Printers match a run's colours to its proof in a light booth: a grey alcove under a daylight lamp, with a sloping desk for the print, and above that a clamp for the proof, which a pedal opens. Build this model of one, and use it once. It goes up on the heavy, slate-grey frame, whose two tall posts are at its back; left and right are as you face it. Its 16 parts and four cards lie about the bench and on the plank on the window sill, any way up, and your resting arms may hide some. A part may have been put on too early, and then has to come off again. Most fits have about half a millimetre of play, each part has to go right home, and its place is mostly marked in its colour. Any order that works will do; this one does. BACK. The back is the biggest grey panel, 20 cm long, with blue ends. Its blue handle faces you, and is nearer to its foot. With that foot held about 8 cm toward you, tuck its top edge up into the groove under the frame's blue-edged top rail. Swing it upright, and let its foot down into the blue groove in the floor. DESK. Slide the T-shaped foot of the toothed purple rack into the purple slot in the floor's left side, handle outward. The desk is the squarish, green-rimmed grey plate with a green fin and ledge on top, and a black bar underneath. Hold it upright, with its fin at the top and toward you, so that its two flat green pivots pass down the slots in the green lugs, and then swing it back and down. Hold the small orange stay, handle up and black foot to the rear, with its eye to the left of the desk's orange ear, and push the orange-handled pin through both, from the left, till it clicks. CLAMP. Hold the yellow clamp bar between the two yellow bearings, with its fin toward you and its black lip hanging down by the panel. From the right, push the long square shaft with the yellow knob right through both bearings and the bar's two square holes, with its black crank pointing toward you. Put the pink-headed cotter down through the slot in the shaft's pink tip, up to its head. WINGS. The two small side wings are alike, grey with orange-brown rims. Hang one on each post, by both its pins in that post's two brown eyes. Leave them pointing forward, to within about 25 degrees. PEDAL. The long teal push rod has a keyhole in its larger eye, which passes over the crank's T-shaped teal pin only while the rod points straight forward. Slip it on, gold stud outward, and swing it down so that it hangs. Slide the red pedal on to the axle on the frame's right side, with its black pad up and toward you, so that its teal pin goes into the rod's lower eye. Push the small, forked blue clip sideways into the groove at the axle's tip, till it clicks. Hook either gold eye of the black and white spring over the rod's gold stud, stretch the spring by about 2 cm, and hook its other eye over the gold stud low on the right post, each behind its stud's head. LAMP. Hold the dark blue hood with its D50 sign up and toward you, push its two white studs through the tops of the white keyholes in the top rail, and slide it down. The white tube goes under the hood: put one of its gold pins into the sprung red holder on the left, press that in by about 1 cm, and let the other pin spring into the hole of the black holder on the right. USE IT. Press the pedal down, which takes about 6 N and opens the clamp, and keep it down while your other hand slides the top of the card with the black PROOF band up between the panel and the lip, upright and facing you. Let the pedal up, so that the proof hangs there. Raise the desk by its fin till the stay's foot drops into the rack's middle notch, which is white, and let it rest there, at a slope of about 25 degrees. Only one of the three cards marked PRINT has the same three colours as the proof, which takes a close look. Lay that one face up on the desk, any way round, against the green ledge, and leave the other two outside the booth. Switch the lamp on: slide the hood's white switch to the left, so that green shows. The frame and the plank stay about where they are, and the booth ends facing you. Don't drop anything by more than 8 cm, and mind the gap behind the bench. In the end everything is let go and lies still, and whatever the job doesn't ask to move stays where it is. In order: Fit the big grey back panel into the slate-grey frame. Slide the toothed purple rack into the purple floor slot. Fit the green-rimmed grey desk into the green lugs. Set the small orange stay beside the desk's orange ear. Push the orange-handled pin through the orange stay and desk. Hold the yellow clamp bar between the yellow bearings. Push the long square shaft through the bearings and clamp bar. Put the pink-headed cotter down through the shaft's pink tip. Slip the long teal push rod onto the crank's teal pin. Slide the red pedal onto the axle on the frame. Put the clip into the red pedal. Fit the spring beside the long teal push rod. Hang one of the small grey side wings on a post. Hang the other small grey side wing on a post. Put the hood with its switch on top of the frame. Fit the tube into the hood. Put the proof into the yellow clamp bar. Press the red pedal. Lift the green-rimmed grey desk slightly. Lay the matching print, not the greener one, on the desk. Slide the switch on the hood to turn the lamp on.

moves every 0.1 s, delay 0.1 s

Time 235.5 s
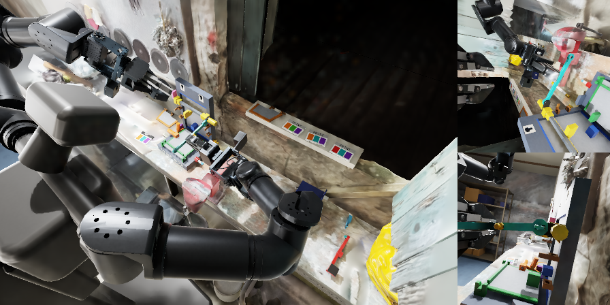C551 R465662399423501564512598513012e529622294 L456616402582554481522500598020e331590423

R501503499502500498490
R501502499
hold
hold
